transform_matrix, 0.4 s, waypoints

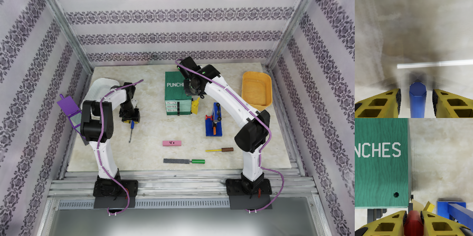R 395 -65 229, 49 0 -87, 0 -100 0, 14. L 348 262 17, -8 -1 -100, -5 -100 1, 32. Camera -162 3 957, 49 1 -87, -1 -100 -2
right matrix: 0.871 0.001 0.492 0.395 0.002 -1.000 -0.002 -0.065 0.492 0.003 -0.871 0.229; gripper: 0.014
left matrix: 0.995 -0.053 -0.083 0.348 -0.053 -0.999 -0.005 0.262 -0.082 0.010 -0.997 0.017; gripper: 0.032

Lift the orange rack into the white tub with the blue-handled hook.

right matrix: 0.866 0.002 0.500 0.394 0.003 -1.000 -0.001 -0.039 0.500 0.003 -0.866 0.226; gripper: 0.000
